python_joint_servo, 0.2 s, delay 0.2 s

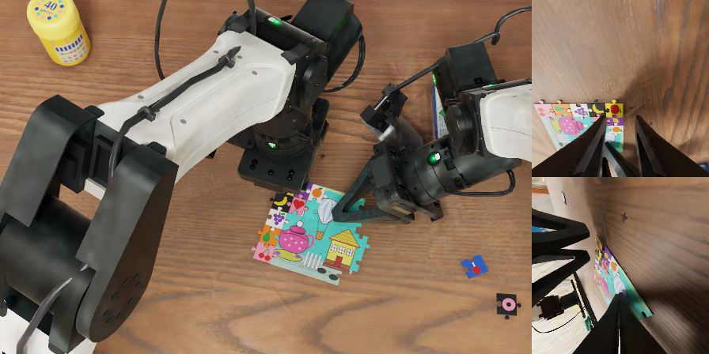R joints 14 129 73 -33 -55 3, 329 -21 12, -20 80 -57, 11 -56 -82, 0. L joints -29 126 93 -55 1 -104, 366 41 29, 2 -2 -100, 96 -27 2, 31. Camera 5 1 850, 39 7 -92, 6 -100 -5
right.servo_j([0.252, 2.243, 1.268, -0.572, -0.965, 0.052])
right.gripper.move(0.000)
left.servo_j([-0.512, 2.207, 1.621, -0.962, 0.013, -1.814])
left.gripper.move(0.031)

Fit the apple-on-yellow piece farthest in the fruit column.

right.servo_j([0.252, 2.266, 1.242, -0.564, -0.863, 0.066])
left.servo_j([-0.512, 2.195, 1.610, -0.941, -0.022, -1.812])
left.gripper.move(0.030)
